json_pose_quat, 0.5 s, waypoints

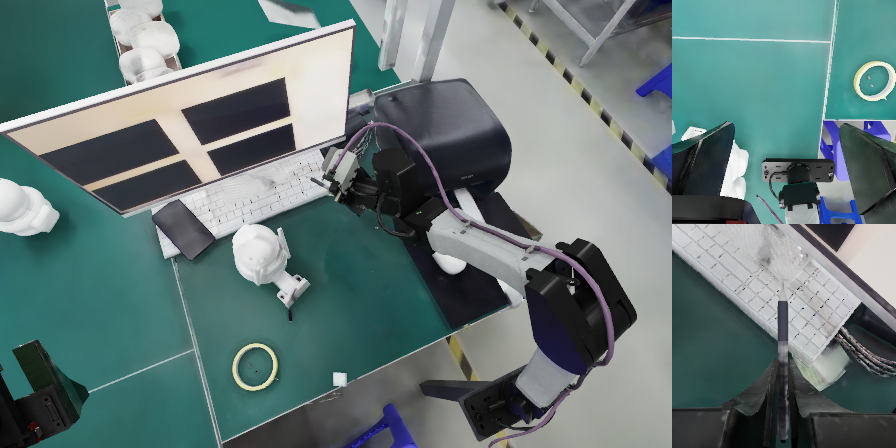R 512 -134 124, 74 53 -42, 64 -74 21, 7. L 282 354 303, 46 0 -89, 0 -100 0, 87. Camera 172 9 806, 36 -16 -92, -39 -92 1
{"right": {"position": [0.512, -0.134, 0.124], "rotation": [0.102, -0.766, -0.348, -0.531], "gripper": 0.007}, "left": {"position": [0.282, 0.354, 0.303], "rotation": [0.002, 0.972, 0.003, 0.234], "gripper": 0.087}}

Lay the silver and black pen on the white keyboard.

{"right": {"position": [0.574, -0.085, 0.088], "rotation": [0.067, -0.650, -0.626, -0.425], "gripper": 0.000}}
